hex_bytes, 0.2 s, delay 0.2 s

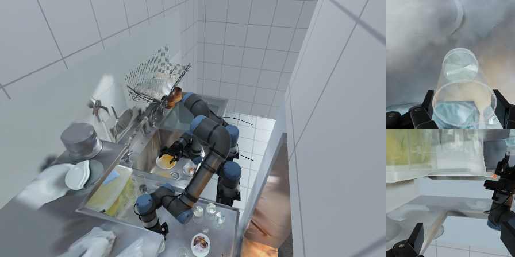R -193 1027 856, -53 0 -85, 85 1 -53, 88. L -185 1142 393, 13 97 -22, 85 0 52, 67. Camera 1604, 0 66 76, 100 0 0

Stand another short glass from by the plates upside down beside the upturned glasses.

8008008008008008000007DD801767800800800B0A
